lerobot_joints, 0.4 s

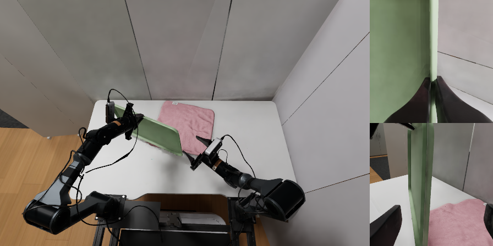R joints 38 79 -11 -14 -59 2, 237 -66 233, 64 76 -7, 77 -64 6, 87. L joints -15 68 -53 -29 26 -63, 336 161 310, 71 -44 -55, 53 -17 83, 6. Camera -95 -45 1032, 49 1 -87, 2 -100 0
{"right_j1.pos": 37.9, "right_j2.pos": 79.2, "right_j3.pos": -11.1, "right_j4.pos": -14.0, "right_j5.pos": -59.0, "right_j6.pos": 1.8, "right_grip.pos": 87, "left_j1.pos": -15.2, "left_j2.pos": 68.1, "left_j3.pos": -53.1, "left_j4.pos": -28.6, "left_j5.pos": 25.9, "left_j6.pos": -62.7, "left_grip.pos": 6}

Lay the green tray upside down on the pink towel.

{"right_j1.pos": 38.3, "right_j2.pos": 79.7, "right_j3.pos": -10.8, "right_j4.pos": -14.3, "right_j5.pos": -59.4, "right_j6.pos": 1.9, "right_grip.pos": 86, "left_j1.pos": -15.1, "left_j2.pos": 65.8, "left_j3.pos": -54.0, "left_j4.pos": -29.4, "left_j5.pos": 24.1, "left_j6.pos": -62.5, "left_grip.pos": 0}
